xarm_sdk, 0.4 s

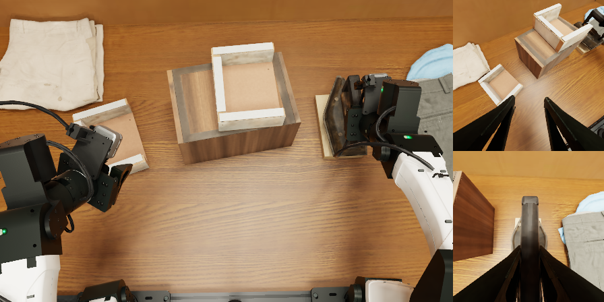R 393 -266 148, 66 1 -75, 4 -100 1, 26. L 249 221 259, 61 -35 -71, -50 -87 0, 46. Camera 27 23 907, 35 0 -94, -2 -100 -1
right.set_servo_cartesian([392.6, -266.4, 148.1, 178.9, -41.1, 2.8])
right.set_gripper_position(240)
left.set_servo_cartesian([248.9, 220.9, 258.8, 179.7, -44.8, -29.6])
left.set_gripper_position(420)

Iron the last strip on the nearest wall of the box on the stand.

right.set_servo_cartesian([383.3, -266.9, 103.9, 179.6, -36.3, 2.3])
right.set_gripper_position(0)
left.set_servo_cartesian([248.9, 220.9, 258.5, 179.7, -44.7, -29.6])
left.set_gripper_position(417)
